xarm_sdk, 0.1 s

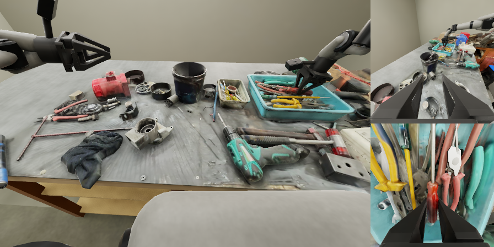R 558 -401 49, 2 15 -99, 99 -11 1, 23. L 469 276 225, 37 -91 -17, -93 -37 0, 40. Base. Camera 62 61 365, 70 0 -71, 0 -100 0
right.set_servo_cartesian([557.6, -400.5, 48.8, 179.6, -9.0, 83.5])
right.set_gripper_position(217)
left.set_servo_cartesian([468.9, 276.4, 225.0, -178.5, -80.0, -69.6])
left.set_gripper_position(374)
base.move(0.0, 0.0, 0.0)

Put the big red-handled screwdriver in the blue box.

right.set_servo_cartesian([556.8, -400.2, 44.7, 179.8, -9.0, 83.6])
right.set_gripper_position(0)
left.set_servo_cartesian([468.9, 276.4, 225.0, -178.7, -80.1, -69.5])
left.set_gripper_position(375)
